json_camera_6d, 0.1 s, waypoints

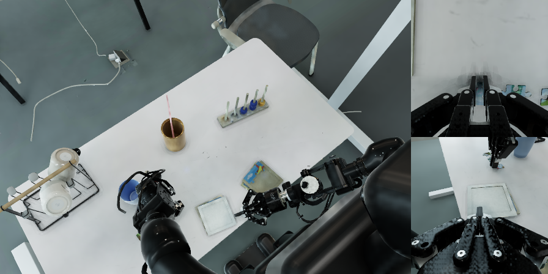R 113 265 1045, -83 43 36, -29 -88 38, 0. L -121 293 1063, 9 49 87, -80 56 -24, 12. Camera 1108, 0 -40 -92
{"right": {"position": [0.113, 0.265, 1.045], "rotation": [-0.476, -0.207, -0.855, -0.295, -0.878, 0.377], "gripper": 0.000}, "left": {"position": [-0.121, 0.293, 1.063], "rotation": [0.597, 0.669, -0.443, -0.798, 0.555, -0.235], "gripper": 0.012}}

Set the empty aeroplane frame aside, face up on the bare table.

{"right": {"position": [0.112, 0.265, 1.045], "rotation": [-0.469, -0.215, -0.857, -0.295, -0.876, 0.381], "gripper": 0.000}, "left": {"position": [-0.119, 0.288, 1.054], "rotation": [0.599, 0.669, -0.440, -0.796, 0.555, -0.241], "gripper": 0.014}}
